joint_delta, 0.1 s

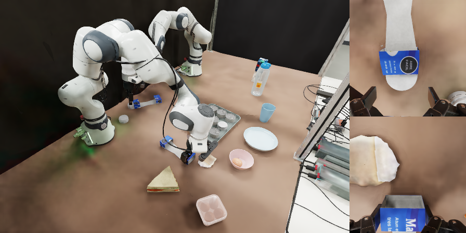R joints 10 27 6 -121 2 138 19, 507 -362 23, -19 2 -98, -10 -100 0, 70. L joints -98 47 3 -84 -7 137 -148, -85 -220 53, -7 -11 -99, 83 -56 0, 87. Camera 807 -897 801, -46 62 -64, 81 59 0

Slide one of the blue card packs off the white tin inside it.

R498502501503502496496460 L498509502515491495485501
